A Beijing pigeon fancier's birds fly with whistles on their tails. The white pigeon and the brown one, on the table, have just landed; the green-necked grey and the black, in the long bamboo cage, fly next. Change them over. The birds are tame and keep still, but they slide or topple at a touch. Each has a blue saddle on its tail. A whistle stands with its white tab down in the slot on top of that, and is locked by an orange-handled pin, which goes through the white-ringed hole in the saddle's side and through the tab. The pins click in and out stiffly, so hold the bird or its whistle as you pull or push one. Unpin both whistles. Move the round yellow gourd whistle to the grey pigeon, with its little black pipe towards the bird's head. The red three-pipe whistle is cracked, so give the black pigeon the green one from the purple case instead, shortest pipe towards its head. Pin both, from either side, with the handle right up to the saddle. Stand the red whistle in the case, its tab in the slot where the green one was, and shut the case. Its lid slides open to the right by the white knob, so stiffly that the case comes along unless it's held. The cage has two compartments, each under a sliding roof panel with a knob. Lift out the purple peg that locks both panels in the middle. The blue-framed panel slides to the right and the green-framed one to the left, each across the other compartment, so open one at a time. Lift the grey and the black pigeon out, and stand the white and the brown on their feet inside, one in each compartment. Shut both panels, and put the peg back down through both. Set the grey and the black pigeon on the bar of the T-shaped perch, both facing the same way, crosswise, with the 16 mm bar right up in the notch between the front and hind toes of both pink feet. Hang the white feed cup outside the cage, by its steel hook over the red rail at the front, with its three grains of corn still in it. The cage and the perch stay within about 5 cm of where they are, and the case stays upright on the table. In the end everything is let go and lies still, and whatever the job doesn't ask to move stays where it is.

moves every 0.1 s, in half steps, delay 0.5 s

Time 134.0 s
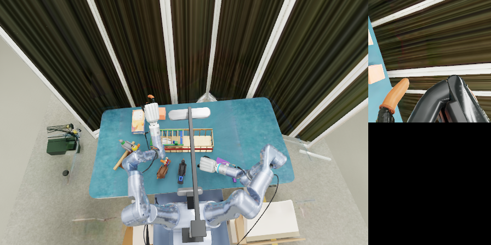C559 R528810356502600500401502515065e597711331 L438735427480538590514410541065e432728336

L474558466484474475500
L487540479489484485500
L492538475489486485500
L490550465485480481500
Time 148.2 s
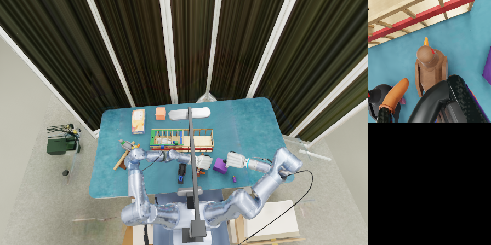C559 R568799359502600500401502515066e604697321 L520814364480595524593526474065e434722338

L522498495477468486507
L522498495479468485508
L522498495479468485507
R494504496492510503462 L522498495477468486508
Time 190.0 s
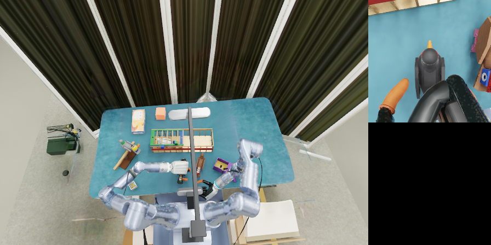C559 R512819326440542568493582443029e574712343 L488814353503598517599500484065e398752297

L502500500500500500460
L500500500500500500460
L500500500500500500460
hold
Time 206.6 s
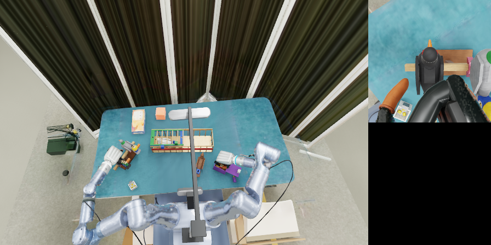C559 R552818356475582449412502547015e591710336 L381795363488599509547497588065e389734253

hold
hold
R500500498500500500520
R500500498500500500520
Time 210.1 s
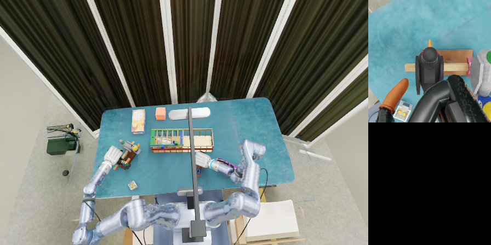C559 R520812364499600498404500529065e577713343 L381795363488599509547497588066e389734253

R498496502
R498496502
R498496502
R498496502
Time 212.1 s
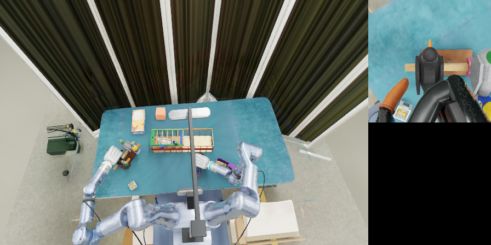C559 R519819365499600500404499529065e575721343 L381795363488599509547497588066e389734253

R504502500
R504490500
R504478500
R502452502
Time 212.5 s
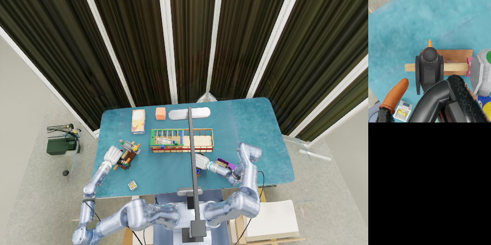C559 R519820365499600501404499528050e575723343 L381795363488599509547497588066e389734253

R502434502
R500454504
R502484504
R502502500
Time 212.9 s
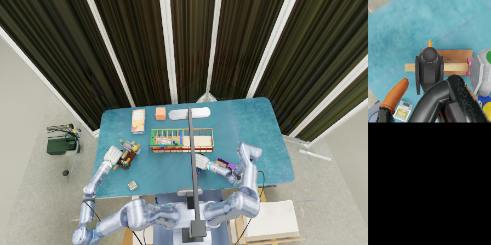C559 R519819364500600500404500528050e575721343 L381795363488599509547497588066e389734253

hold
hold
R501472518500516500490
R502442534500532500490
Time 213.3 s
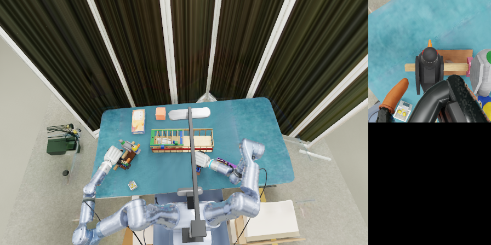C559 R519810365500600501404499528050e575712343 L381795363488599509547497588066e389734253

R499424548502538502490
R501430550502540502490
R501440548502540502490
R499444546502538502490
R501450544502538500490
R499454546502540500490
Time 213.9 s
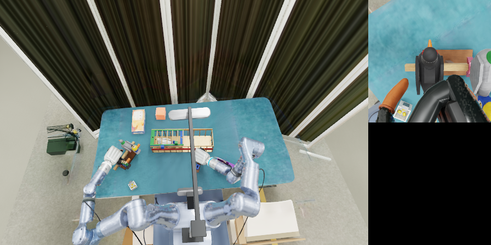C559 R519803368500600500409500541050e573707343 L381795363488599509547497588066e389734253

R499460546502540500490
R499462546502540500490
R501468546502538502490
R499472544500538502490
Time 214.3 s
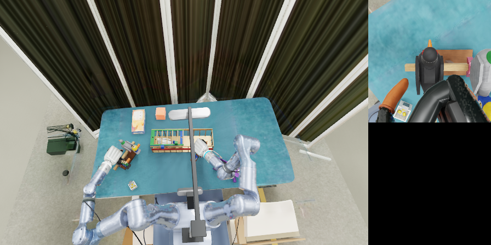C559 R519792377500600500424500565050e565698343 L381795363488599509547497588066e389734253

R497480540498538500490
R493484540500538502490
R495494538500538502490
R497498538500538502490
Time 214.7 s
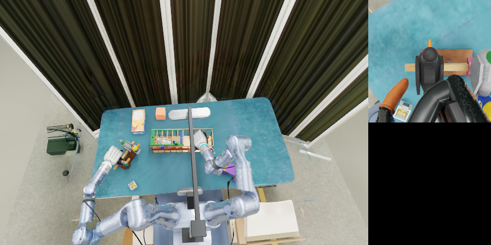C559 R520784387500600501445499583050e554692341 L381795363488599509547497588066e389734253

R499512540500540502490
R499524542500540502490
R500550524500526500490
R499558510500512500490
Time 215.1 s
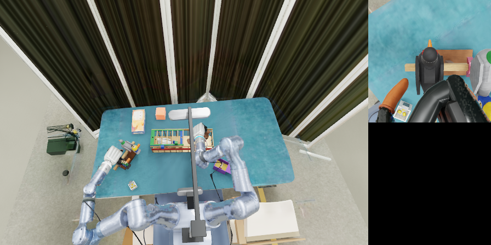C559 R520780395500600501470499595050e545691339 L381795363488599509547497588066e389734253

R504558504500506500490
R503532508
R500526504
R500524504
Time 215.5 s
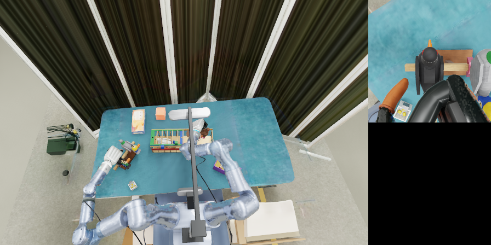C559 R520784404499600501495499600050e536699339 L381795363488599509547497588066e389734253

R500528502
R500522502
R500516502
R502514504
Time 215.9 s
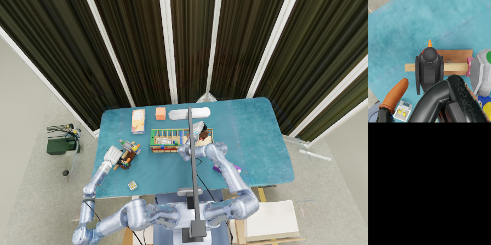C559 R520793404499600501500499600050e532708340 L381795363488599509547497588066e389734253

R502514504e504520502
R500514504
R502512502
R504504502
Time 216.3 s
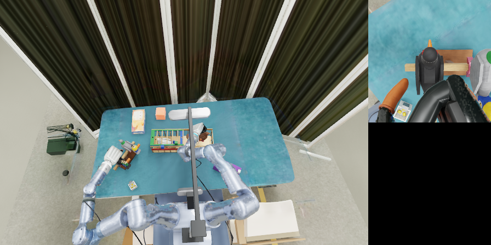C559 R520798404499600501500499600050e531711340 L381795363488599509547497588066e389734253

R504500504
R504498504
R504498504
R504498502
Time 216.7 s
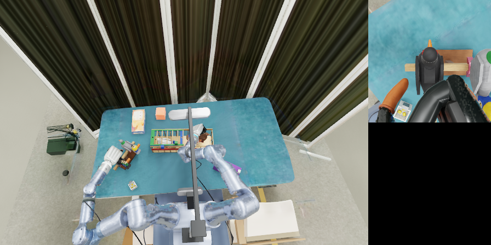C559 R519801404499600501499499600050e531714340 L381795363488599509547497588066e389734253

R504498504
R504498504
R504496504
R504498502
R504498502
R504496504
R504496504
R504496504
R503496508502500498490
R505496510502500496490
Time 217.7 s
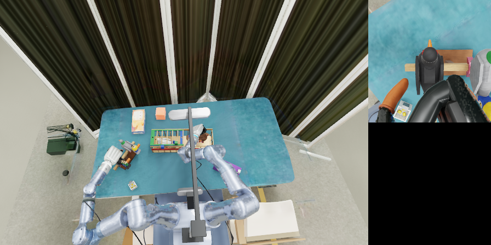C559 R519802404499600501499499600050e531715340 L381795363488599509547497588066e389734253

R504522506
R500546502
R500538498
R500532500
R500532504
R498540498
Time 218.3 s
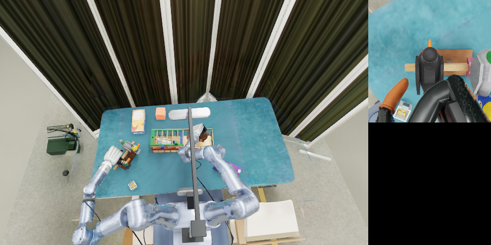C559 R520802405500600502500498600050e531716340 L381795363488599509547497588066e389734253

R498528500
R500520502
R500518502
R498518500
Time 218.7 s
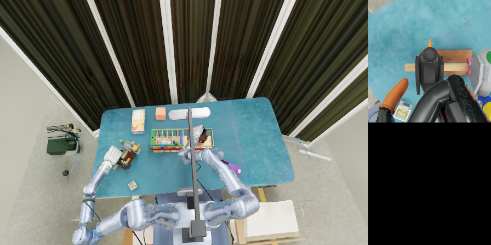C559 R520809406501600502500498600050e529722339 L381795363488599509547497588066e389734253

R498516502
R500512502
R500512502
R500514502
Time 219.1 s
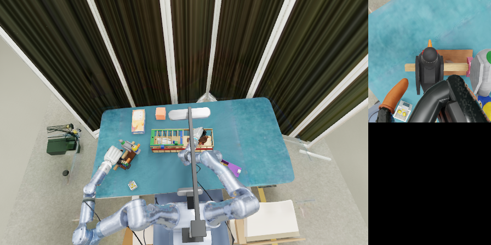C559 R520814405501600502500498600050e528727338 L381795363488599509547497588066e389734253

R498510500
R498506500500500500521
R500502502500500500521
R498500500500500500517
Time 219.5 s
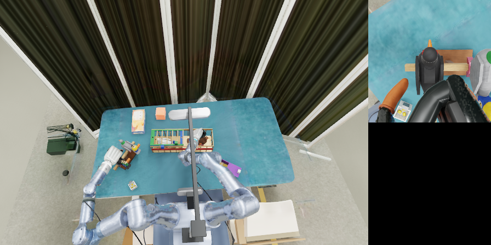C559 R520817405501600502500498600050e528729337 L381795363488599509547497588066e389734253

R498502500500498500506
hold
hold
hold
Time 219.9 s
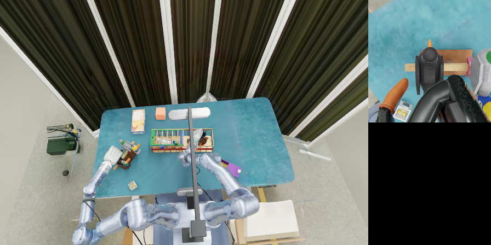C559 R520818405501600502500498600054e528731337 L381795363488599509547497588066e389734253

hold
hold
hold
hold
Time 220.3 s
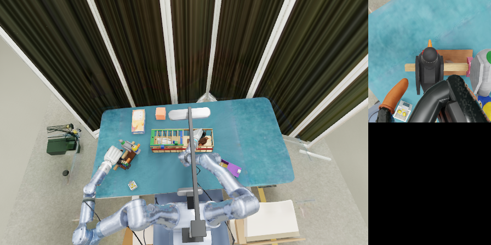C559 R520818405501600502499498600060e528730337 L381795363488599509547497588066e389734253

hold
R500472500
R500446500
R502426506
R502428504
R486426497502502506496
R472422492501502512500
R451442487501502520493
R439464482500502526494
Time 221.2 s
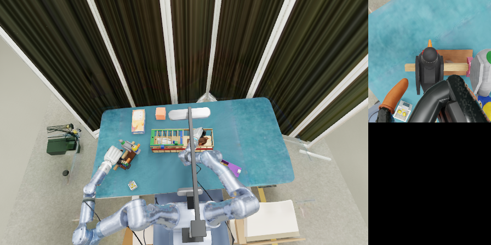C559 R520812405501600501498499600060e529725338 L381795363488599509547497588066e389734253

R447482480501500522500
R447480482501500522494e508490503
R441476482500500524493e508492503
R447478486501502522500
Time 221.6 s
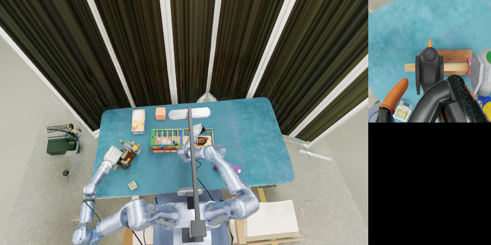C559 R516799404494600502499498600059e531713340 L381795363488599509547497588066e389734253

R449480485501502522494
R439478482500502526494
R447478484501500522500
R449478485501500520494
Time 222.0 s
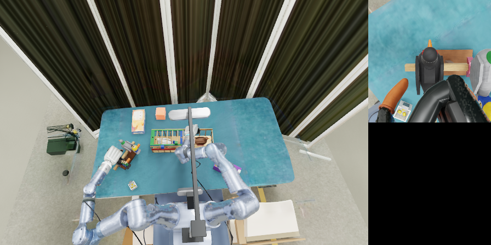C559 R504795400477597501499499600051e532709340 L381795363488599509547497588066e389734253

R449482485501500520493
R453482485501498518500
R467488490501498514500
R476502492501500508500
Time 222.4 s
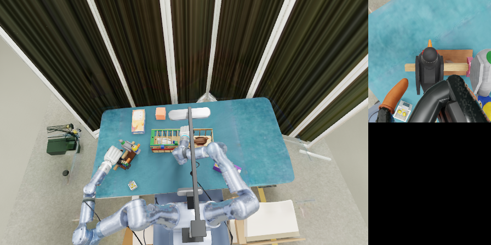C559 R492791397460592501501499600043e532707340 L381795363488599509547497588066e389734253

R482516495500500506500
R488520493
R492516497
R494516498500500502500
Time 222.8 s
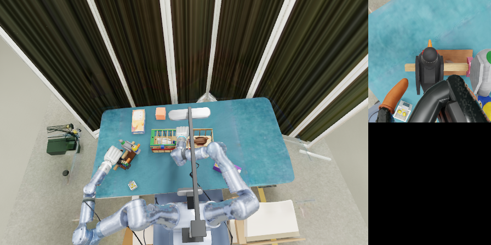C559 R483788394448586502501499600036e532706340 L381795363488599509547497588066e389734253

R492514497
R492514497500500502500
R492514497500500504500
R496510498
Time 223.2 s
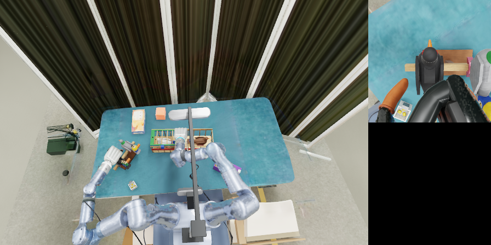C559 R480790393445583502501499600036e531708340 L381795363488599509547497588066e389734253

R500504498
hold
hold
R498518496
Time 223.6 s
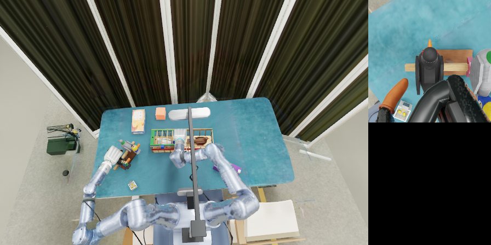C559 R479793393443582502501499600036e530710339 L381795363488599509547497588066e389734253

R496536494502498500500
R500538494
R502530498
R500514502500500500466
R500506498498500500466
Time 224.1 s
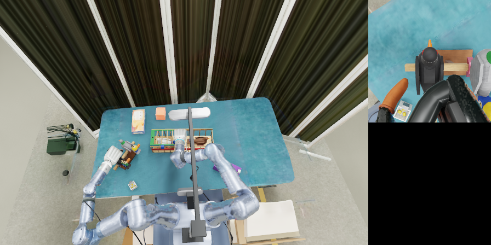C559 R478794393442582502501499600036e530711340 L381795363488599509547497588066e389734253

R500500500500500500486
R500500500500500500486
R500500500500500500486
R506500498
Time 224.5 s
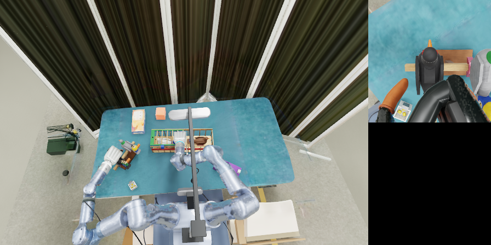C559 R478800392443582502500498600027e529715339 L381795363488599509547497588067e389734253

R512500499
R528500500
R540500499
R558500500
R568500501
R574500501
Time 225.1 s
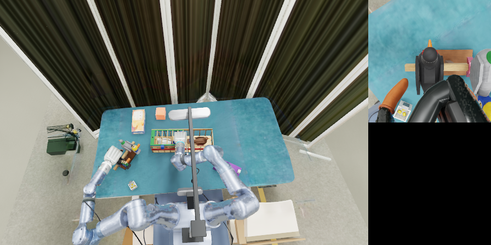C559 R479800392442582502500498600018e530715340 L381795363488599509547497588067e389734253

R576500501
R556500502
R556502502
R568502501
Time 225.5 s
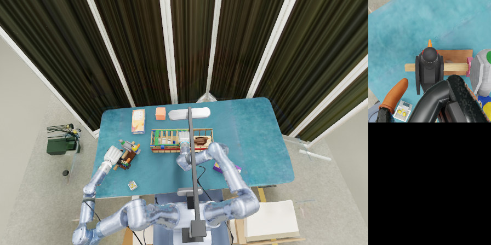C559 R488800392442582501500498600018e536713342 L381795363488599509547497588067e389734253

R562502500e558498506
R564502500498502500490e560496502
R572502501
R558502502
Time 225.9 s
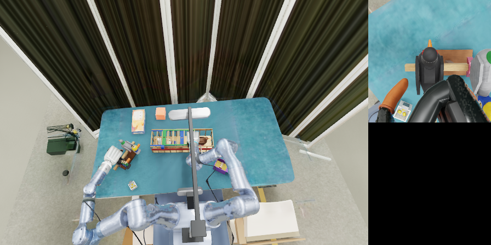C559 R500800392442582501499498600018e547710345 L381795363488599509547497588067e389734253

R548502501
R546502501
R546502501
R532502500
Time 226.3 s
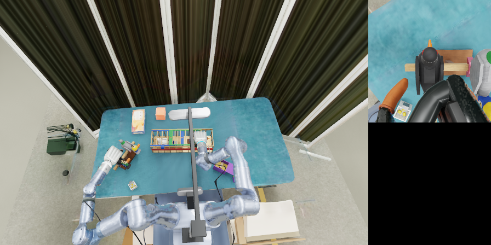C559 R512800392442581501500498600018e557709345 L381795363488599509547497588067e389734253

R526502500
R524502502
R524502502
R522502501
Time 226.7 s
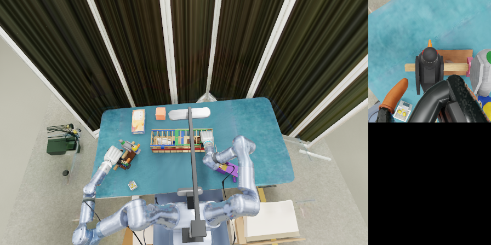C559 R521800392442581501500499600018e565708345 L381795363488599509547497588067e389734253

R522502501
R516502501
R514502501
R518502501
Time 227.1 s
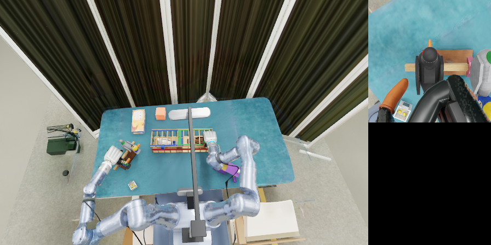C559 R526800392442581501500499600018e569707344 L381795363488599509547497588067e389734253

R516502501
R510502501498500498529
R506502500498500498529
R506502500500502500520
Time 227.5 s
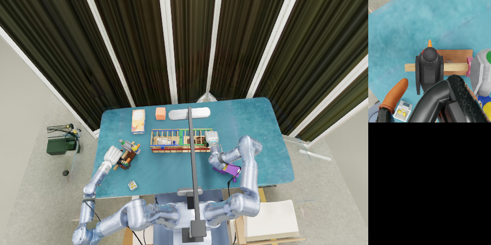C559 R528800392442581501500499600018e571706343 L381795363488599509547497588067e389734253

R502500502500502500506
hold
hold
hold
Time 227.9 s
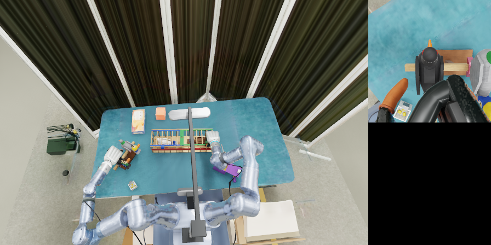C559 R530800392442582500500499600027e573706343 L381795363488599509547497588067e389734253

hold
hold
hold
hold
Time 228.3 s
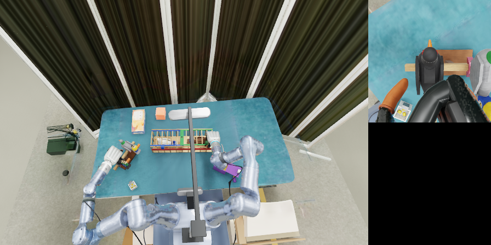C559 R531801392442582501501500600036e573705343 L381795363488599509547497588067e389733253

R500480500 L528488508498500498505
R500462498 L553478514494500494505
R500450500 L567470519495502492500
R500468500 L541480513
R513482487502490498500 L543484513496500496507
R526492472502480496500 L557484514493500491507
R538494466502478494500 L571476517493502491505
R528494478502486496500 L543484509
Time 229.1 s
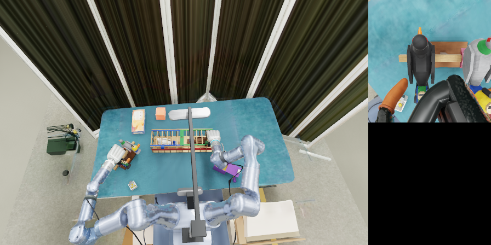C559 R531796392443582501501499600036e573702342 L388792365492599507546497589068e387728255

R528500478502486496500 L545488509496500496507
R532506470502480494500 L559490510495498492507
R540510465503478492500 L573486513495502490505
R528506476502486494500 L545492509494500494500
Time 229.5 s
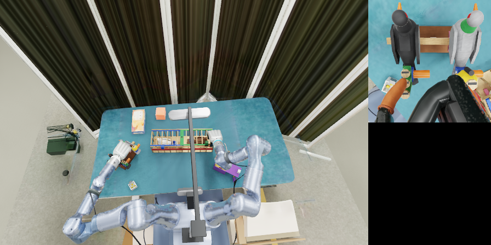C559 R534792389444583497492498600036e578697339 L399788368498600503546498589071e384718261

R528506476502486496496 L548494507494500494506e505468546
R532506470502480494500 L560496508495500492506
R543510463503478492500 L574494509495502492505
R526506474502484496500 L550496505494500494500
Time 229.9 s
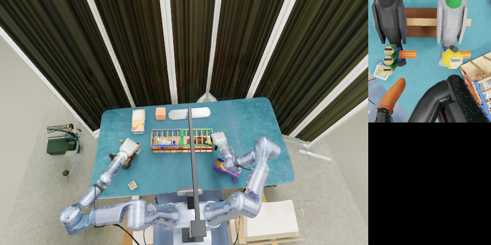C559 R540792384448585492479496598036e587696335 L411786370503600500546499589075e382709270

R528508472502486496500 L550498505495500492507
R532508468502480494500 L560502506495498490506
R543510463503478492500 L576502505493500489505
R530506474502484494500 L554502502495500492500e515490545
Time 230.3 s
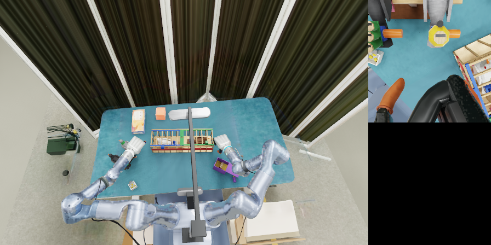C559 R546793379453587488467495594036e594696329 L422785372509600496546500589078e383703280

R530508474500486494500 L552504503495500492506
R532508468502482494500 L560508504494502494506
R543510463503478490500 L578510503493502489505
R530508472501484492500 L554508500495500492500
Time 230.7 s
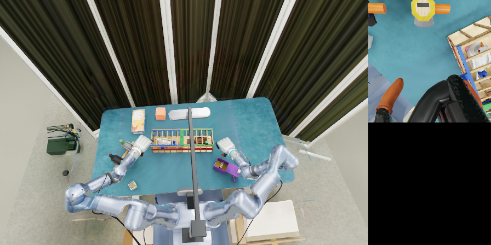C559 R551794373457589485455494589036e601695323 L434785373515599492545500589082e385701290

R530506474502484494500 L552510499495500492500
R532508468502480494500 L562514500495500492500
R545510463505478490500 L576516499493502489500
R530506476504484494500 L552512499495500492500
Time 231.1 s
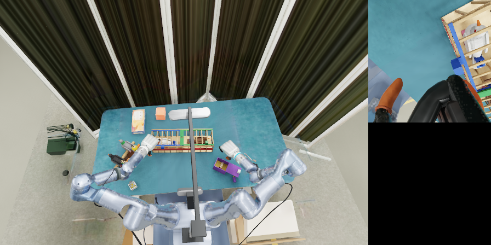C559 R557795368462591482444493583036e606694316 L446786374521597488545501589085e389700300

R528504476502484494500 L550514499495500492500
R530504470504480494500 L560518500495498492500
R540506465505478492500 L574518497493500489500
R528504474502486494500 L552514498495500492500e528514534
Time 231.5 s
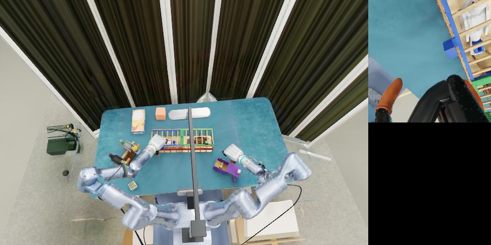C559 R563796362469593479434495575036e608692312 L458788374526595484546502589085e392704308

R526504476502484494495 L550514497495500492500e530514532
R530504470504480494495 L560516498495500492500
R538508464504478494500 L575518495493500489500
R524506474502486498500 L550514495494500494500
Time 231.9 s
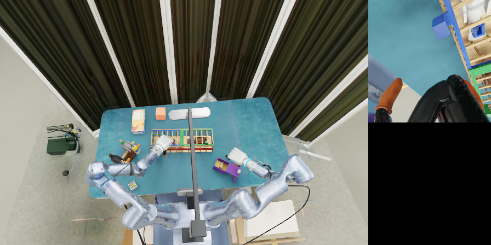C559 R569797356475594478424496565036e610692309 L469790374532593481546503589085e397709316

R513512485500492498500 L552514498495500492500
R505520488500494498500 L562516498493500489500
R507528488 L577518493493500489500
R505520490 L552512496495500492500
